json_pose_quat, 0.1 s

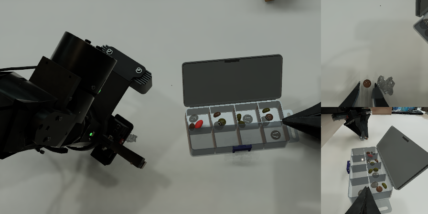R 354 -184 29, 9 97 -22, 100 -9 0, 0. L 348 61 14, 35 -28 -89, -62 -79 0, 18. Camera 5 0 695, 49 -1 -87, -1 -100 0
{"right": {"position": [0.354, -0.184, 0.029], "rotation": [0.421, -0.578, -0.527, -0.459], "gripper": 0.000}, "left": {"position": [0.348, 0.061, 0.014], "rotation": [0.077, 0.920, -0.317, 0.218], "gripper": 0.018}}

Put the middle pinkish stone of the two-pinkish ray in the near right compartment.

{"right": {"position": [0.350, -0.187, 0.017], "rotation": [0.411, -0.591, -0.539, -0.437]}, "left": {"position": [0.350, 0.060, 0.010], "rotation": [0.077, 0.919, -0.317, 0.223], "gripper": 0.017}}
